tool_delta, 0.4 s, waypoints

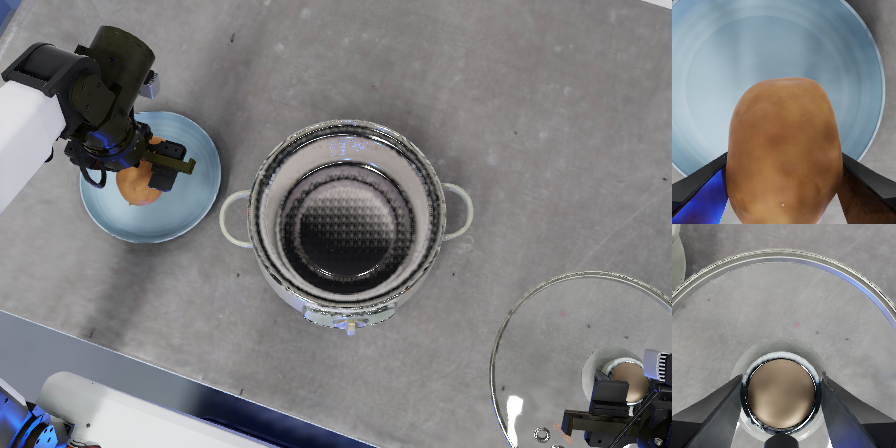R 280 586 -7, 4 87 49, 100 0 -9, 45. L -247 722 253, -1 100 0, 96 1 -29, 56. Camera 812, 0 97 25, 100 0 0

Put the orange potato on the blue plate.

R500500500500500500455 L508486531499501501459
